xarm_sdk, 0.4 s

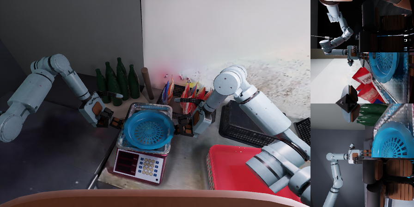R 489 -80 328, 30 93 20, 43 -32 85, 126, tips -77 -52 121, -119 -195 101, -95 -208 95, -14 -81 61, 5 -92 53. L 513 156 328, 0 -97 22, -46 -20 -87, 125, tips -79 57 118, -111 198 98, -86 210 94, -12 83 62, 8 92 53. Base. Camera 59 -1 806, 71 0 -70, 1 -100 0
right.set_servo_cartesian([489.4, -80.0, 327.8, 76.8, -29.4, 169.0])
right.set_gripper_position(741)
right.move_thumb(-76.7, -51.9, 120.9)
right.move_index(-119.1, -194.5, 100.6)
right.move_middle(-94.9, -208.4, 95.1)
right.move_ring(-14.1, -81.4, 61.4)
right.move_little(5.5, -91.8, 52.6)
left.set_servo_cartesian([512.9, 155.8, 328.0, -75.5, -26.4, 173.7])
left.set_gripper_position(724)
left.move_thumb(-79.0, 56.9, 117.7)
left.move_index(-110.9, 197.7, 98.2)
left.move_middle(-85.8, 210.2, 94.0)
left.move_ring(-12.1, 82.6, 61.7)
left.move_little(8.3, 91.6, 52.5)
base.move(0.0, 0.0, 0.0)

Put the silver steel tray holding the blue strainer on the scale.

right.set_servo_cartesian([500.7, -65.0, 290.3, 76.9, -29.5, 168.4])
right.set_gripper_position(722)
right.move_thumb(-76.7, -51.4, 121.0)
right.move_index(-118.2, -193.2, 101.7)
right.move_middle(-94.3, -207.4, 96.0)
right.move_ring(-14.1, -81.5, 61.7)
right.move_little(5.5, -91.9, 52.8)
left.set_servo_cartesian([527.8, 172.2, 290.8, -75.7, -26.5, 173.9])
left.set_gripper_position(712)
left.move_thumb(-79.0, 56.6, 117.8)
left.move_index(-110.0, 196.1, 99.5)
left.move_middle(-85.6, 209.7, 94.4)
left.move_ring(-12.0, 82.3, 61.0)
left.move_little(8.3, 91.7, 52.8)
base.move(0.0, 0.1, 0.1)
